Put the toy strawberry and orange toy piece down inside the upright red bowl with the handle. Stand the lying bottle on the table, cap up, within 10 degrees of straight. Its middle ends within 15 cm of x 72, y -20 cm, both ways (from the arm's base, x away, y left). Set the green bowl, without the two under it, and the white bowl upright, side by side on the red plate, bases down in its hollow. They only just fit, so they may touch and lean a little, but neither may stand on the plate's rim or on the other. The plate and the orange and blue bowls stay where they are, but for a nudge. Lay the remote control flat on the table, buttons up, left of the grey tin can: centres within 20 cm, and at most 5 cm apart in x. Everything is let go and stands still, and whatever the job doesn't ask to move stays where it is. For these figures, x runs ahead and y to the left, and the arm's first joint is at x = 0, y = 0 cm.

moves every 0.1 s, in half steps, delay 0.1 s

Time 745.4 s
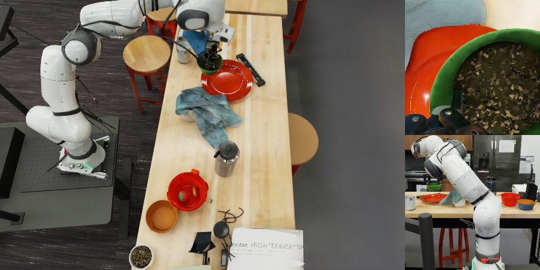C563 R508729460498600498456501590074e395669427

R526468520506508496513
R525468514505508494513
R521464510505508494513
R519462507506508496513
R519458507505508494513
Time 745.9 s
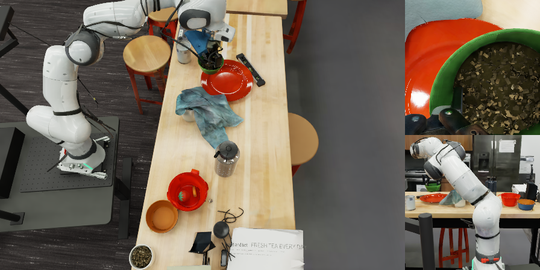C563 R509730462497600498456501590074e396671428

R519458507506508496513
R518458505506508496513
R514464503506506496513
R508474501504504498513
R500486502502502500513
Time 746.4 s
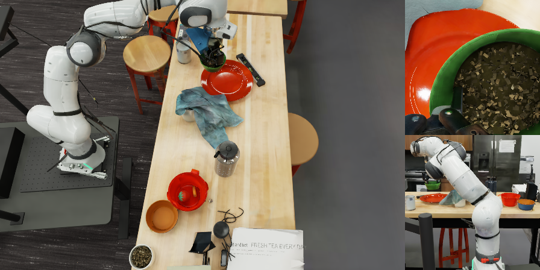C563 R512726462500600499458501591074e398671427

R494494504502500502513
R494500502502500502513
R496502500500500500513
R498502498500500500513
R498502498500500500513
